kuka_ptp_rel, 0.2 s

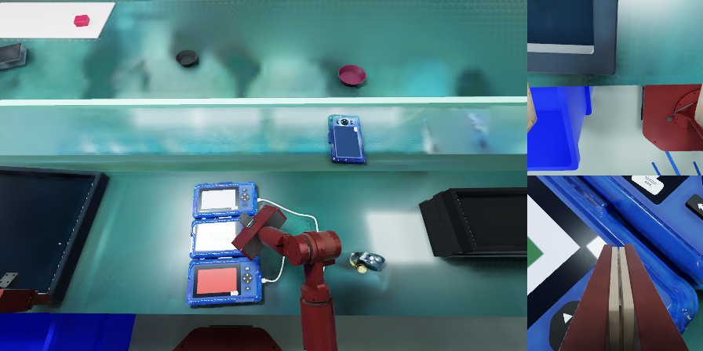R joints 149 -97 -92 -67 21 82 -43, 535 -105 53, 39 45 -80, 76 -65 0, 0. L joints 34 79 -68 -110 -35 140 -38, 327 415 117, -1 1 -100, -1 -100 -1, 74. Camera 354 -176 767, 43 2 -90, 1 -100 -2

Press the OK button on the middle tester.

R: PTP_REL {A1 0.11, A2 -0.05, A3 -0.01, A4 0.28, A5 -0.09, A6 0.08, A7 -0.26}
